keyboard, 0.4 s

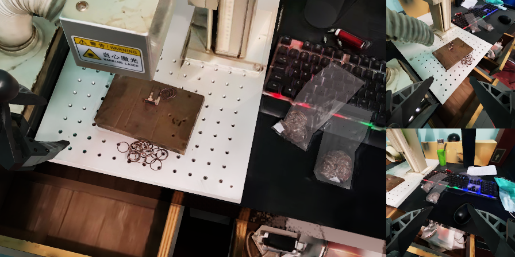R 325 664 180, -7 59 80, 100 5 5, 82. L -205 663 318, 53 78 33, 52 1 -85, 82. Camera 769, 0 91 42, 100 0 0

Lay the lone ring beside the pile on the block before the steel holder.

L> d33 f30 s4 k1 e2 j1 x56
